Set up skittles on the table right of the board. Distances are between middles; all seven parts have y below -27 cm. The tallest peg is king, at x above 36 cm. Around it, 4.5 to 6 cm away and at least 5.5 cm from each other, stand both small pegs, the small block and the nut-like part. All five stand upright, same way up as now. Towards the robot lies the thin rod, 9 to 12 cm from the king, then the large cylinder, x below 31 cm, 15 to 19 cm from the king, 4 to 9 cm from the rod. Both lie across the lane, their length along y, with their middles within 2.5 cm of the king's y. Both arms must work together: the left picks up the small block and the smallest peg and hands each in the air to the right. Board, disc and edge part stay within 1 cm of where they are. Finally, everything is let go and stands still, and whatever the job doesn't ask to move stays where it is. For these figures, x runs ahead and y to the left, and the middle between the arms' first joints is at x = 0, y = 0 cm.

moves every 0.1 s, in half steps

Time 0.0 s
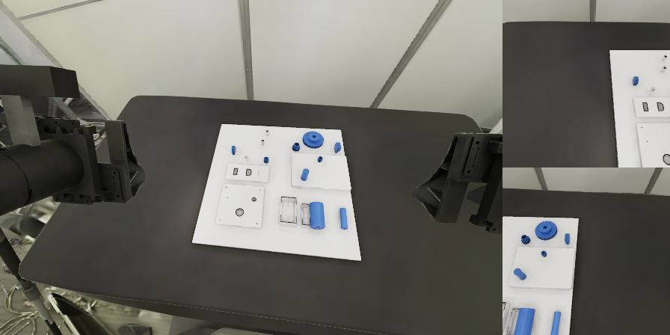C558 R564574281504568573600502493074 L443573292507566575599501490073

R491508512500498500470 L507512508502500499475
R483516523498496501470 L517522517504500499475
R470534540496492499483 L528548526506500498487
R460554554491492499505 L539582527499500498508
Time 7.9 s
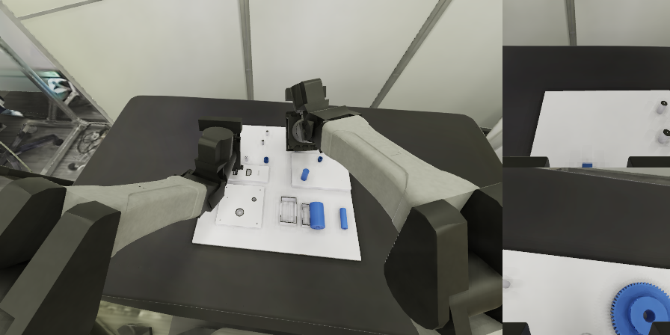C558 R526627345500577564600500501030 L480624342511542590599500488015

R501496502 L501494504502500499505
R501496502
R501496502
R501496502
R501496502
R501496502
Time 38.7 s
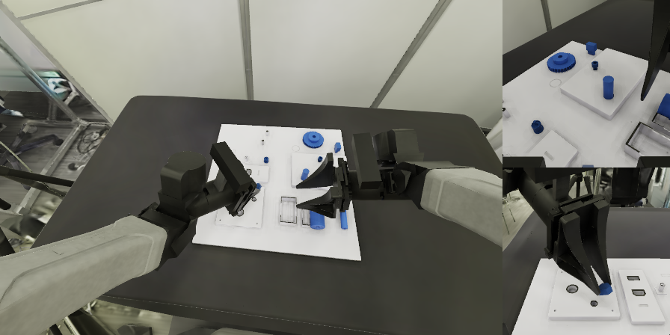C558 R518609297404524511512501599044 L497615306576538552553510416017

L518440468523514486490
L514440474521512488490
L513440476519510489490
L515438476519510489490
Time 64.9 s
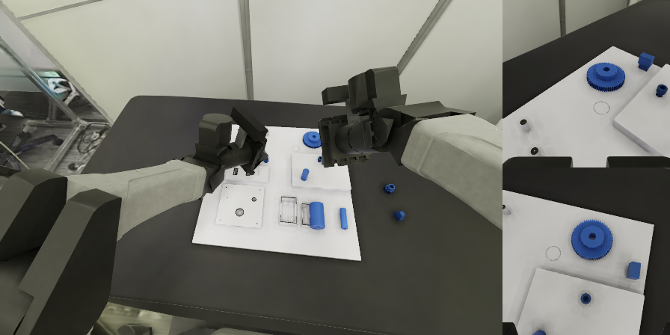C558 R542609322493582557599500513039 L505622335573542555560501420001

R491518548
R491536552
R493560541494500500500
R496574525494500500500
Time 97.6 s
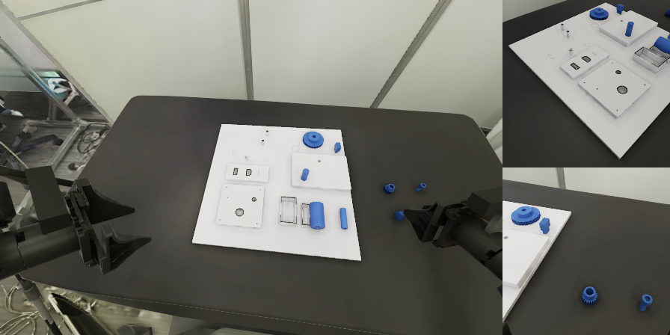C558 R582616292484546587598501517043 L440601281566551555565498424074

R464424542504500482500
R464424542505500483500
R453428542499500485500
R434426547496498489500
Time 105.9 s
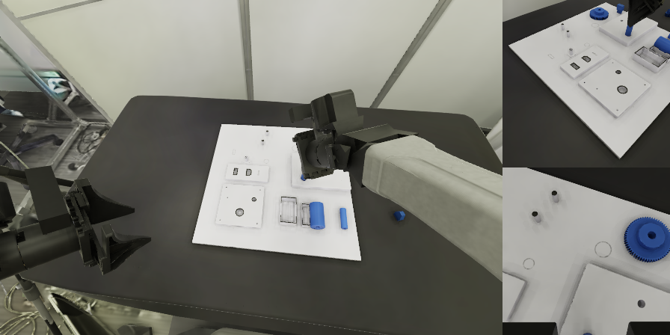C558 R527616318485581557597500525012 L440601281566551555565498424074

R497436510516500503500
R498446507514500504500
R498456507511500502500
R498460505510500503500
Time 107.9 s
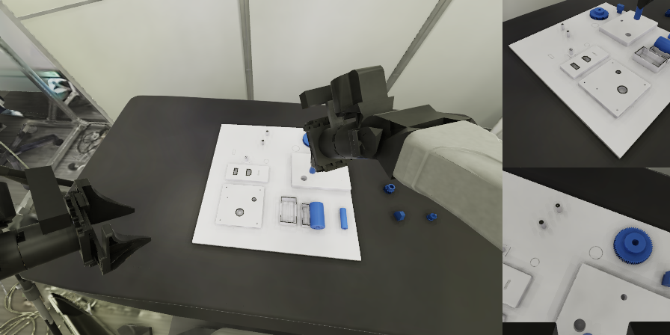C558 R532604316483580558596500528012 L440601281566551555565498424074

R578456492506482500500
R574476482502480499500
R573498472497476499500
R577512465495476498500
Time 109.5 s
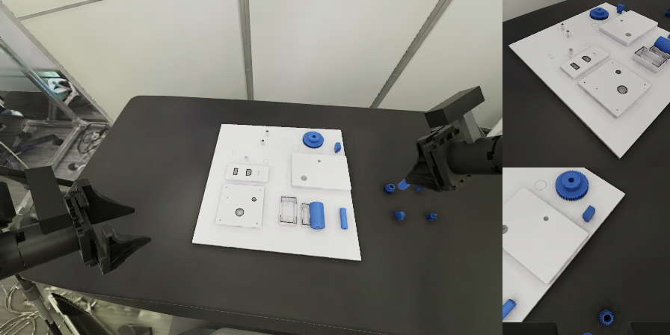C558 R579602302470582549585501552012 L440601281566551555565498424074

R559522494501482497500
R551544501501480497500
R542558500500478500500
R538566499496478501500
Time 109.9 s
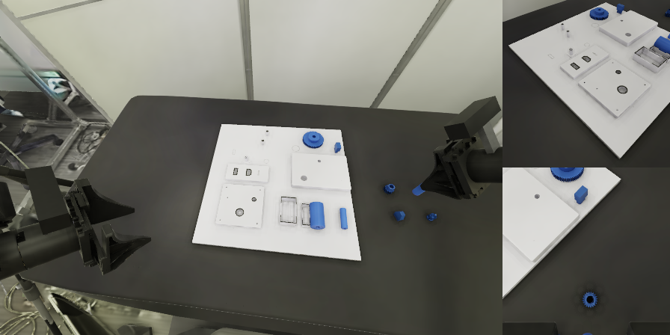C558 R587607300467582547581499558012 L440601281566551555565498424074

R531570498496484501500
R517564500498486501500
R505556502498488501500
R500562494495492504500
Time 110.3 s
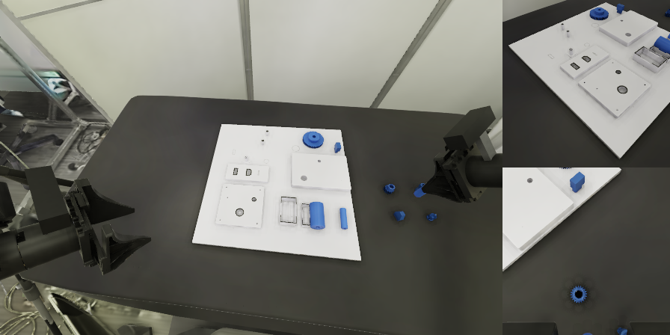C558 R591612302467581547578496562012 L440601281566551555565498424074

R498566488491494505500
R497562486489494506500
R500556487489496506500
R500554489491496505500
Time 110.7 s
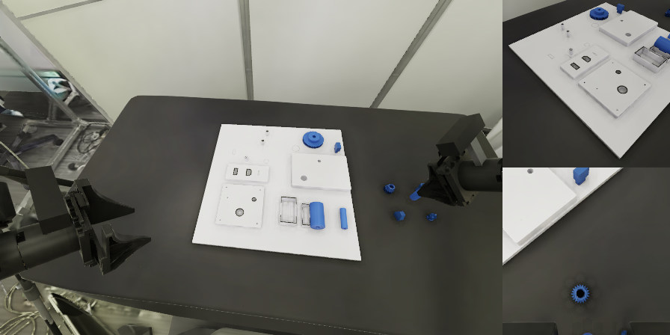C558 R591615302466582546577496564012 L440601281566551555565498424074

R500556489493498505500
R500558487491498505500
R498552484489498506500
R497546486489498506500
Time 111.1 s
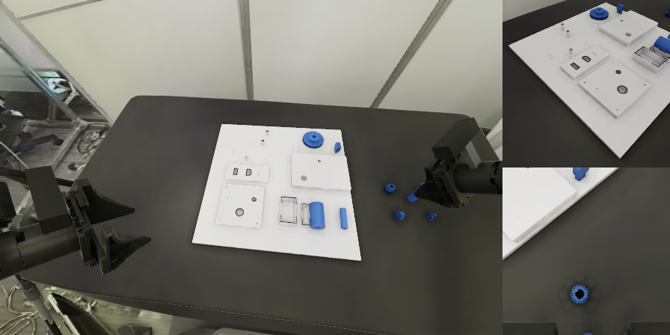C558 R591618302466582546577496564012 L440601281566551555565498424074

R500542487491498505500
R500540487491498505500
R500540487491498505500
R498540488491500505500
R498532488493500505500
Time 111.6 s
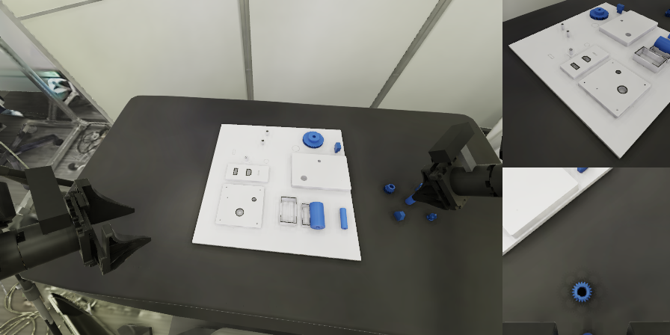C558 R591621301464582544577499564012 L440601281566551555565498424074

R499518492
R498514494
R498512494
R498512494
R498512494
R503498501501500497500
R505484509505500496500
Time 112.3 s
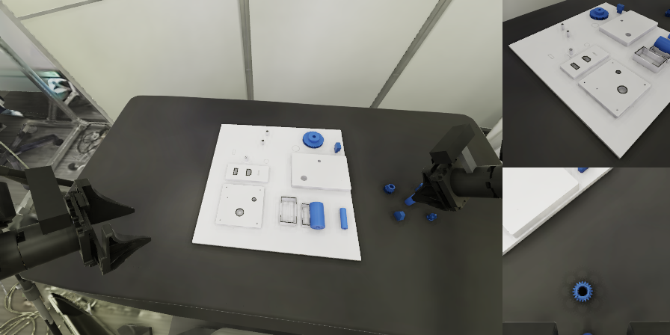C558 R591621301464582544576499564012 L440601281566551555565498424074

R505484509505500496534
R505482509505500496534
R506474511507500495523
R506464511509500495500
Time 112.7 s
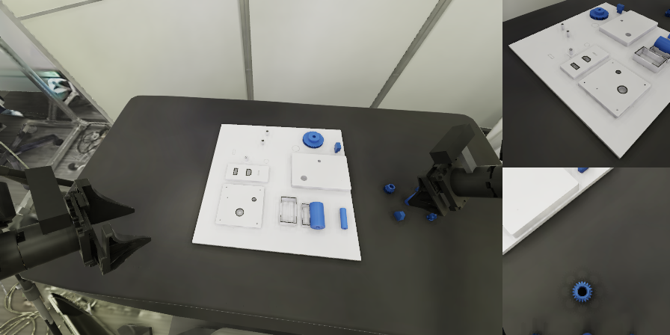C558 R591621301464582545576499565047 L440601281566551555565498424074

R507450513513500493500
R507434514516500492500
R510414516521500488500
R510396518525500487500
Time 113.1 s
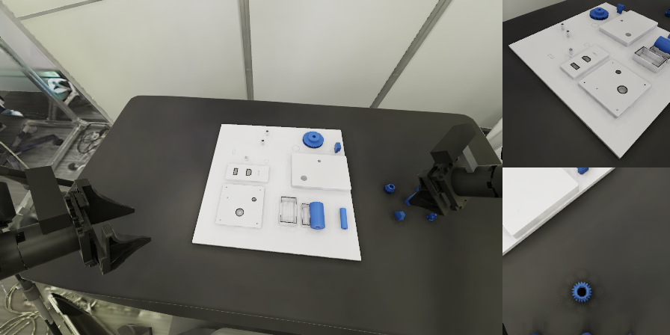C558 R591621301464582545576498565045 L440601281566551555565498424074

R498392507519510487500
R485400493509520490500
R460424476497534492500
R439444464490542495500
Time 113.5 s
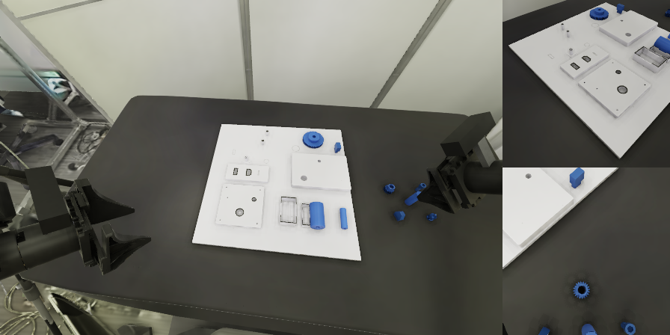C558 R588612299471582549581494558045 L440601281566551555565498424074

R424458463486548496505
R428462464486554496505
R435464466486558496500
R437466465488560496500
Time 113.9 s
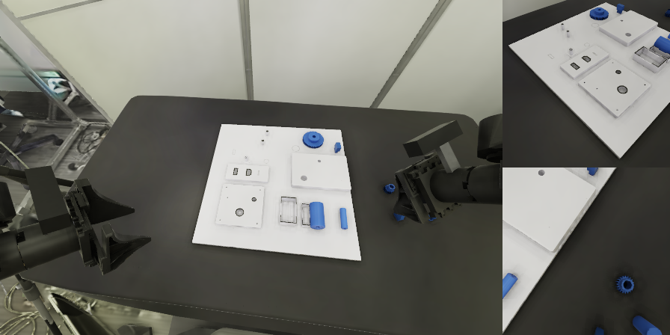C558 R575613291481589542591500541050 L440601281566551555565498424074

R435468466488560496500
R433470466488560496500
R432470464488560496500
R435470466490558495500
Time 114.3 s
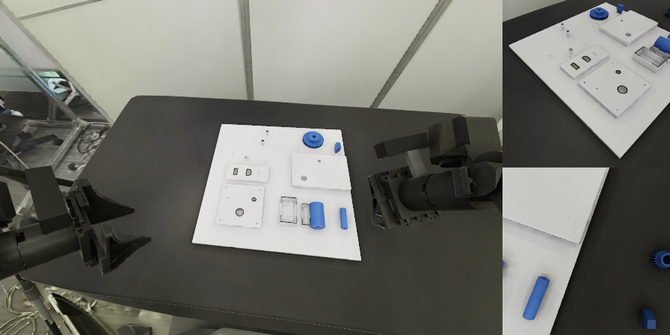C558 R563615285491594532598503519050 L440601281566551555565498424074

R457466479499546496500
R464464487503542497500
R468464488503538497500
R464466487503534497500
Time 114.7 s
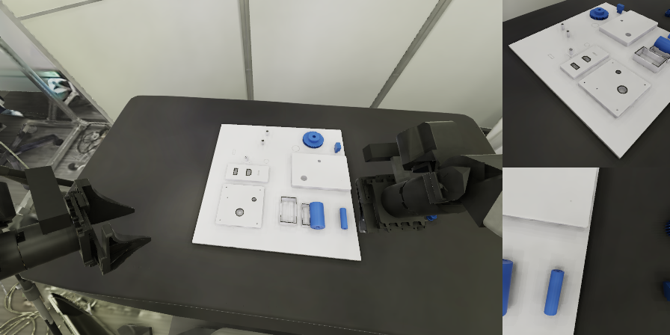C558 R557616281498596527600501503050 L440601281566551555565498424074

R465466491504528499500
R475466496506524498500
R480466498508520499500
R479466501508518499500
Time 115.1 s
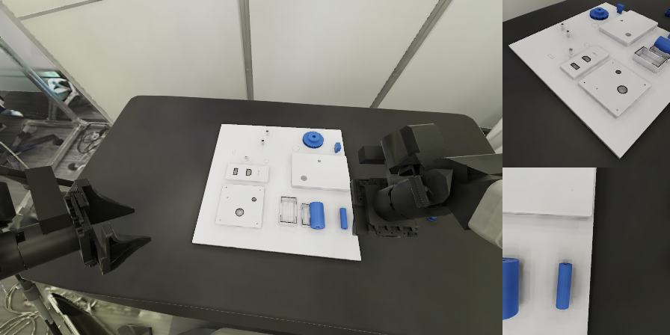C558 R553616279501597524600501493050 L440601281566551555565498424074

R478468499506516500500
R477468500506516500500
R477468502508514499500
R480468505508512499500
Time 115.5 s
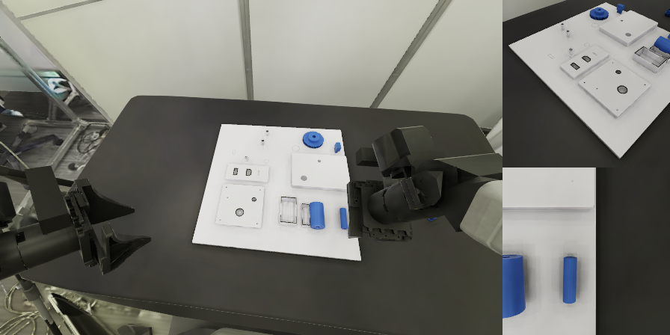C558 R551616277502598521599500487050 L440601281566551555565498424074

R486468507508510499500
R491468510510508499500
R493468511510506499500
R491468512510504499500
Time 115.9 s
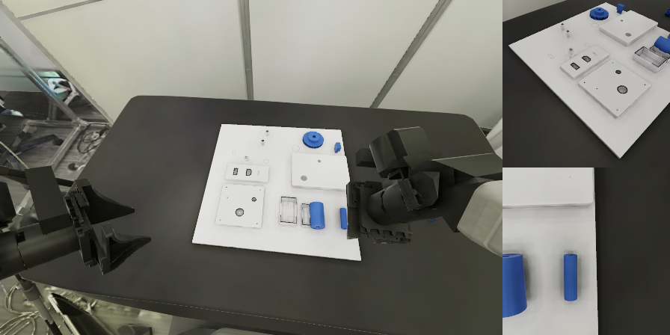C558 R550616276503598520599500485050 L440601281566551555565498424074

R491468512510504499500
R493468515513502500500
R497470516513502500500
R499472515511502500500
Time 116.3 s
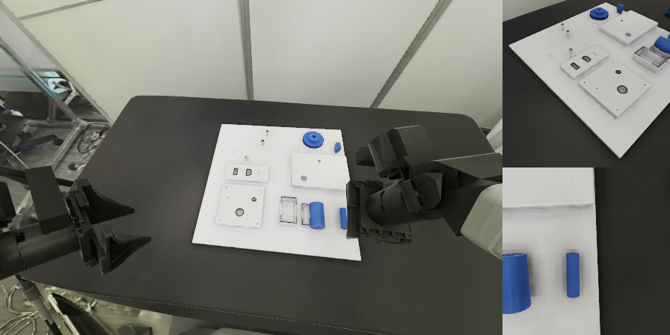C558 R549614277504597523599500483050 L440601281566551555565498424074

R498482513506500500500
R498492507
hold
hold
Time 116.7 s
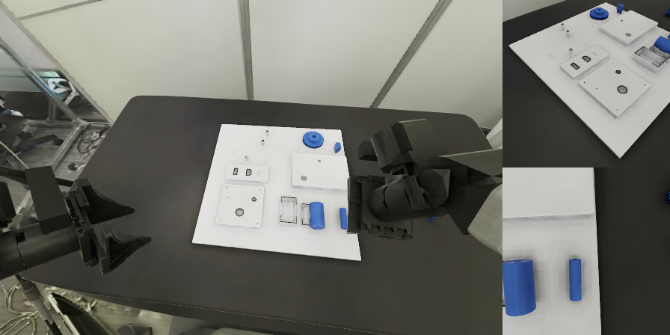C558 R549612278504597525599500483050 L440601281566551555565498424074

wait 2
R499500515
R496500531
R494504555
R493518564
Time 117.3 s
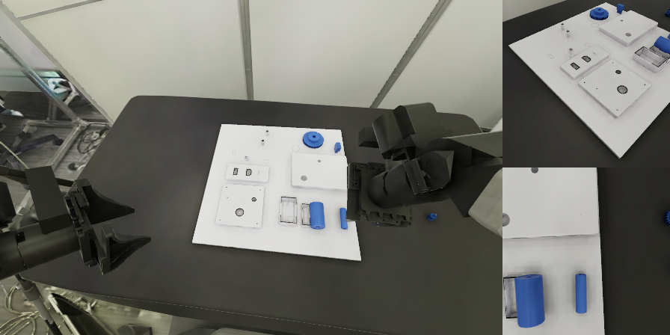C558 R548609285504596528599501483050 L440601281566551555565498424074

R494544549491500499500
R497560533494498500500
R499580515494498500500
R499594504494500500500
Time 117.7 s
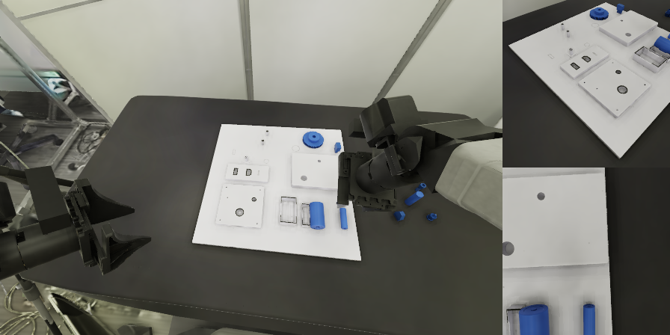C558 R547613293504595532599502483050 L440601281566551555565498424074

R501586485487500498500
R503590467480500498500
R503584471485498499500
R503570473487498498490
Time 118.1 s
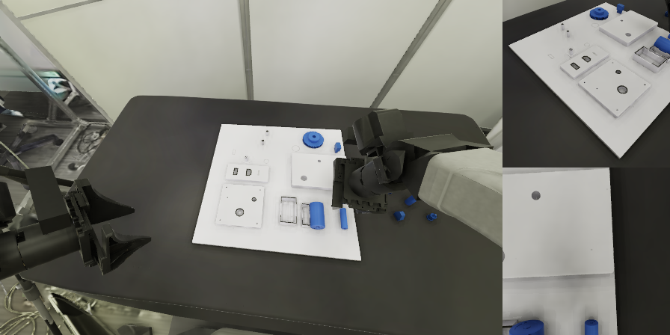C558 R547620294504595531599502483046 L440601281566551555565498424074

R504560469485498499490
R503550471485500499500
R504546475485500499500
R504546475485500499500
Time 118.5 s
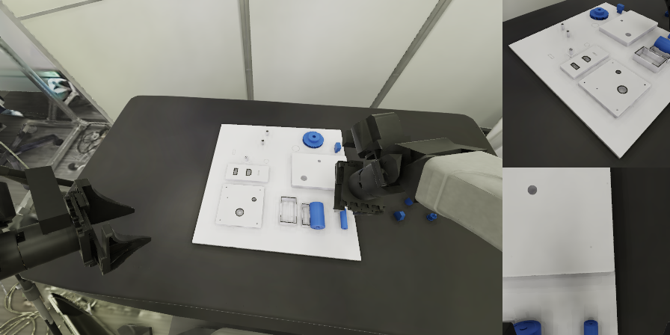C558 R547621293504595531599502483040 L440601281566551555565498424074

R502546476487498498500
R503538478489498500500
R502522487494500500500
R501508496498500501486
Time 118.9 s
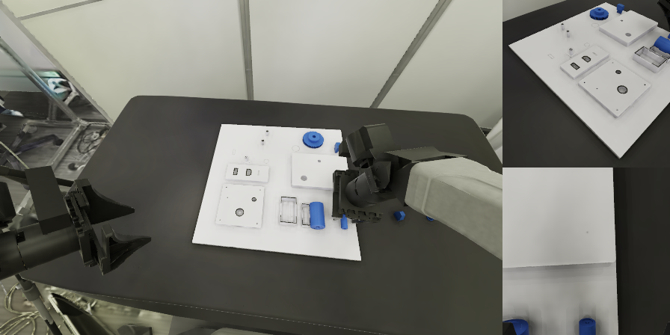C558 R548627290504597525599500483040 L440601281566551555565498424074

R500502500500500500486
hold
hold
hold
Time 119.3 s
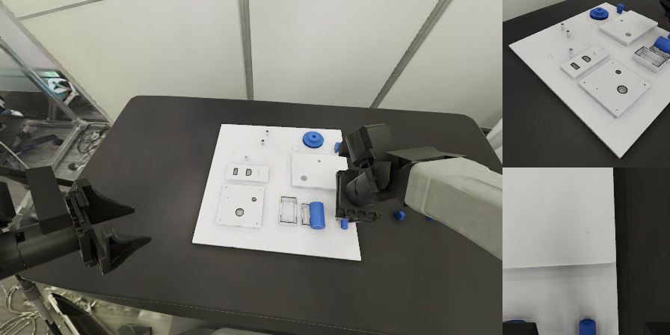C558 R548627290504597525599500483025 L440601281566551555565498424074

hold
hold
hold
R500500500500500500482
R500500500500500500482
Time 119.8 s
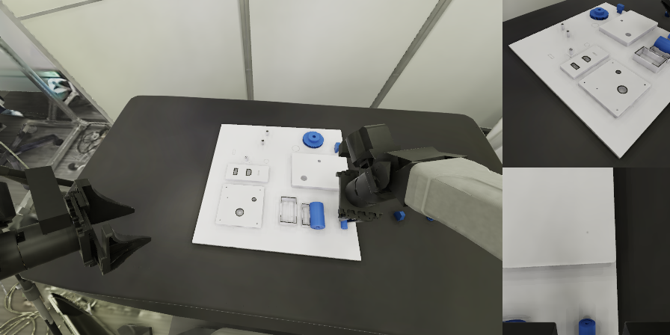C558 R548627290504597525599500483012 L440601281566551555565498424074

R500500500500500500494
hold
hold
hold
R499490503503500501490
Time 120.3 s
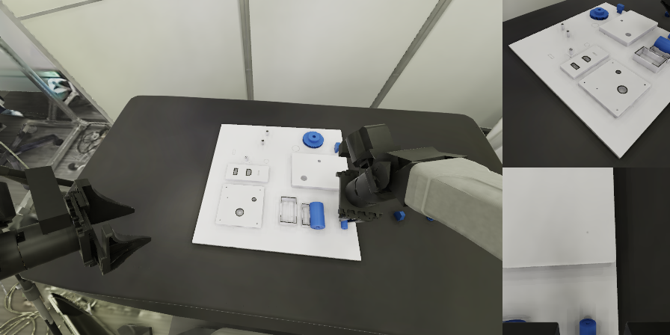C558 R548627290504597525599500483011 L440601281566551555565498424074

R499480504504500501490
R499468509509500501490
R498454513513500502490
R499440515518500502490
R498426518522500503490
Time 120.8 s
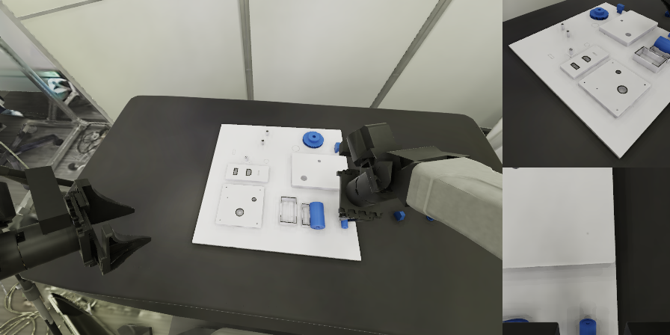C558 R548625290504596527599500483011 L440601281566551555565498424074

R497432516520500503490
R498448511516500503490
R498464507511500502490
R500470506509500501490
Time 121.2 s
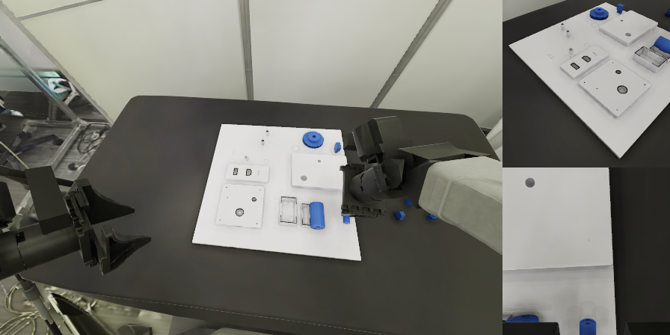C558 R547621291504595531599502483011 L440601281566551555565498424074

R500470506509500501490
R498468507509500501490
R500472506507500502490
R499480504
